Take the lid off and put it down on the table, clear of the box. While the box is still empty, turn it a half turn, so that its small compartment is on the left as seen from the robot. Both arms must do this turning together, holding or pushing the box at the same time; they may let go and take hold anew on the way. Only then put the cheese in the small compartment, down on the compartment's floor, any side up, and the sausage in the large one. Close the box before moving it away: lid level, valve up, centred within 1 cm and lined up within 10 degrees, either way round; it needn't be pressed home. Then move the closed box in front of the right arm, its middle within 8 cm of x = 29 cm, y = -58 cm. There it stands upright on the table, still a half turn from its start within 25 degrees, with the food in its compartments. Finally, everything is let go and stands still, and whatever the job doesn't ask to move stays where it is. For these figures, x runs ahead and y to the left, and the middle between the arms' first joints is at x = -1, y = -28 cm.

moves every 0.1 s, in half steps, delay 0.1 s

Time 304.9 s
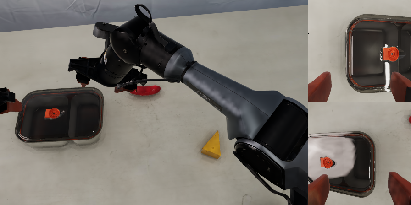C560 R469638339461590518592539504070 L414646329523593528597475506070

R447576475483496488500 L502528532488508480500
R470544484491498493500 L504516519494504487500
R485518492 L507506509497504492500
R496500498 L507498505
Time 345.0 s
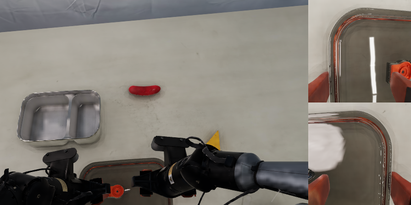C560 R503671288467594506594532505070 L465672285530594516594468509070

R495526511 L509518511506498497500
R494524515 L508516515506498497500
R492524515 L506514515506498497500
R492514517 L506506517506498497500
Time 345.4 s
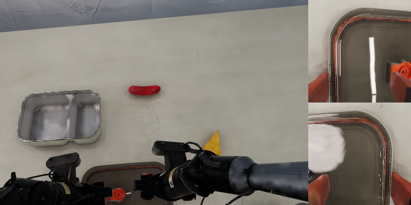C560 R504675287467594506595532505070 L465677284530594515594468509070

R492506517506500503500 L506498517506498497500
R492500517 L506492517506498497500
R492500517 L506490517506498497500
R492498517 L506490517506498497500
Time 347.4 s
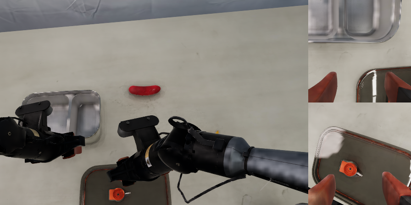C560 R488656295461592510586532541046 L449659310524595522596474508047

R449514540521454478464 L426494614502502520462
R449514542521454478476 L424494614502500520475
R449514542521452478495 L422494613501500522493
R448514544521452480500 L422494613501500522500
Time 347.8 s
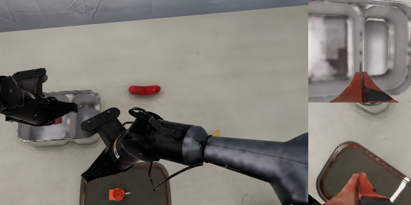C560 R474655299463592510573522565000 L440658331516596525598482506000

R450516546521454480500 L422492613502500520500
R450516548521456478500 L420492611502500520500
R450514548523456479500 L420492609502500520500
R460514544521460480500 L426492592500500520500
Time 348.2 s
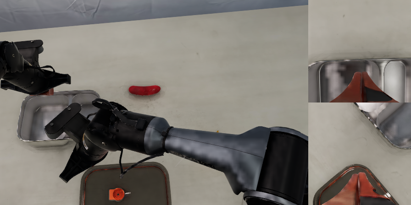C560 R460654303463592511554512583000 L431657351507596527599491505000

R471516543517466480500 L430494576500498518500
R494518535510480483500 L447494540499498512500
R514522530506490485500 L458496513497498508500
R527522525504498486500 L468496498497498506500
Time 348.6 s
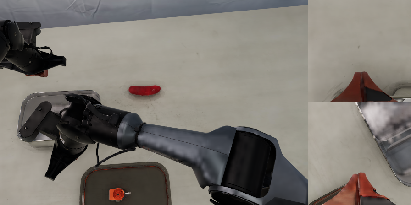C560 R452654306464592511539504592000 L426657364501596528600497504000

R527520525504500486500 L470496496497498506500
R527520525502502486500 L470496496497498506500
R527520523502502486500 L470496494497498506500
R527520523501502488500 L470494494499498506500
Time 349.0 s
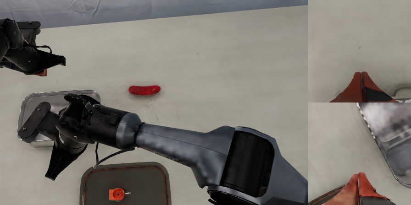C560 R451654306464593511538503593000 L425657364501596528600497504000

R527520525501502488500 L472494495499498506500
R527520523501502488500 L472494495499498506500
R527520523501502488500 L472494495
R527520525501502488500 L472494495
R527520525501502488500 L472494495
R527520525501502488500 L476496495
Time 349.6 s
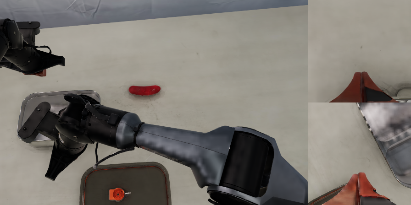C560 R451654306464593511538503593000 L424657364500596527600499504000

R527520525501502488500 L484496496
R527520525501502488500 L493496495
R525518523501502490500 L497496496
R518512518503502492500 L498496496
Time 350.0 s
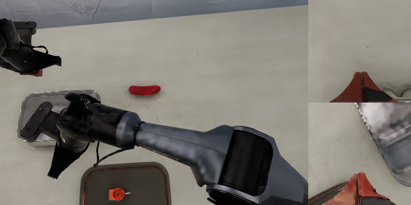C560 R453655307467594511538502592000 L422657364499596527600500505000

R511508509 L498498496
R508506503 L498498496
R506506501 L498498496
R506506501 L498498496
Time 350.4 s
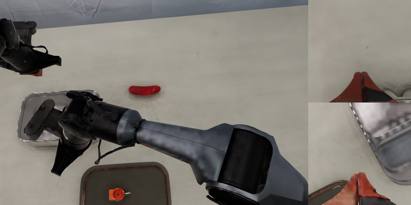C560 R454655309468594513538500592000 L422657364499596528600500505000

R506506501 L498498496
R506506499 L498498496
R506506499
R506506501
R506506501
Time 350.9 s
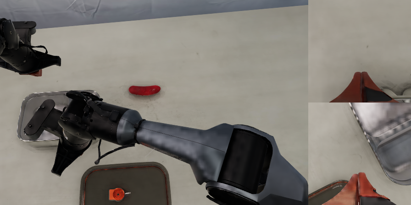C560 R454655309468594513538500592000 L422657364499596527600500505000

R506506501
R506506501
R506532503 L500526498
R503556506 L501552494
R501574512500502500500 L501570494500500500500
R496578516 L500576496
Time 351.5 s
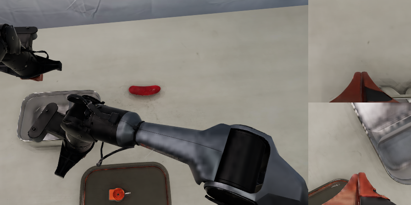C560 R455661309470595512538500592000 L422661362499597526600500505000

R500554530502506504500 L498558484500498500500
R505530545501510506500 L494540469496498500500
R525510555502514504500 L479522457496494500500
R543502558500516502500 L468506450496490500500
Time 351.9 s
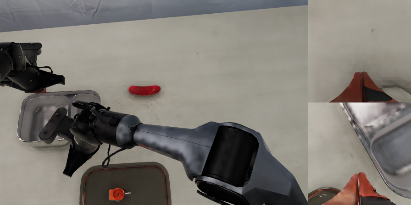C560 R457670313471595513541500591000 L421670357498597523600500505000

R549498560498518500500 L465502439494488499500
R546492566500518502500 L468504432492490499500
R536488571502518504500 L479506427492492499500
R529488572503518506500 L487506424490494499500
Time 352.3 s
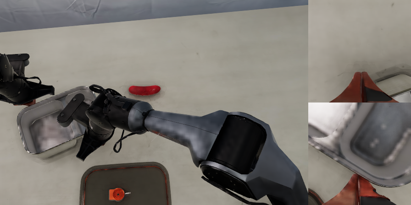C560 R465672323474596515550500587000 L416670346497598519599500511000

R520486571503516506500 L500508421490496497500
R512488570505514509500 L507508422490498497500
R502488569505514511500 L520508422490502499500
R496490564505512511500 L527508425490506499500
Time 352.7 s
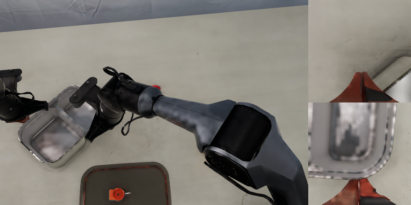C560 R470671333475595518558500582000 L415670333498599514599501514000

R486490563507510511500 L537506430490510499500
R480488562509508511500 L546506433492514499500
R473488559508506513500 L556506436492518499500
R467488556508506513500 L562506439492520499500
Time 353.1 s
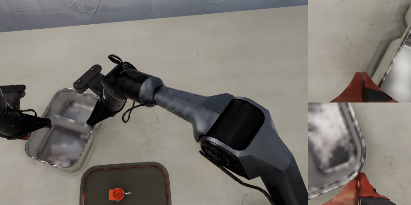C560 R469671343473594522562500579000 L420670321498600509600501509000

R470474549509506511500 L553490448492518499500
R475458541507504511500 L540474454494514497500
R496428520503502506500 L513442475496506498500
R514406502 L493418493498500498500
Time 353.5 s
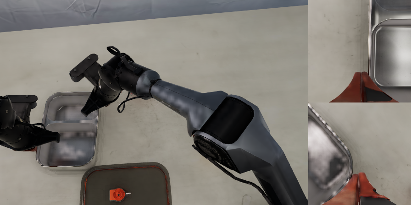C560 R465668350469592526563500577000 L426667313499600507600501501000

R530424453498496500500 L474432545502498498500
R535446412498488498500 L463456590508500499500
R519476377497480496500 L477484624512504497500
R495496362496476498500 L495500636514506498500
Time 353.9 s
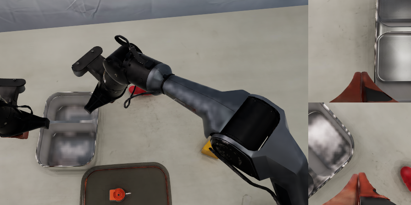C560 R471658343471593524562499578000 L422657320499600509600501500000

R458498368498472500500 L530504635514506498500
R436494379498474500500 L556504632519506496500
R422490414498478502500 L573502610517506496500
R419490440498482500500 L576502588515504496500
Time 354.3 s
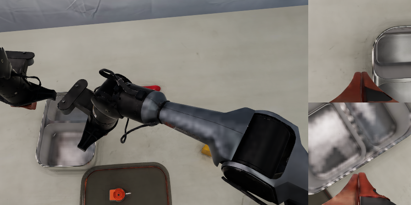C560 R465658321470594517548499588000 L425658340499599515600502496000

R447494471498490500500 L554502553510502497500
R475500487 L531502530506500497500
R493500495 L514502518
R496496500 L510502515
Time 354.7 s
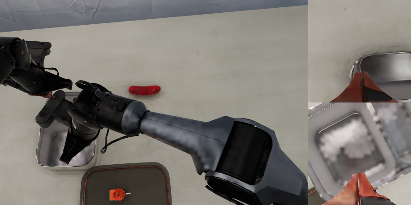C560 R458658316470594514542500591000 L432658347500598519600501495000

R496494500 L508502515
R496494500 L508502513
R496496500 L508500513
R496496500 L508500513
R496494500 L508500513
R496496500 L508500513
R496494500 L508500513
R496496500 L507502511
